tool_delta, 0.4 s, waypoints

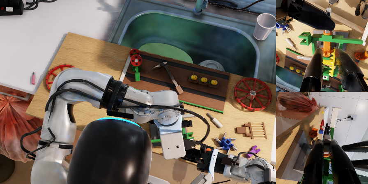R 96 768 241, -92 20 34, -21 -98 0, 9. L 85 721 275, 18 98 4, -98 18 -10, 20. Camera 860, 0 88 47, 100 0 0

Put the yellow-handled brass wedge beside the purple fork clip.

R498501493500500499515 L477578470503516477499
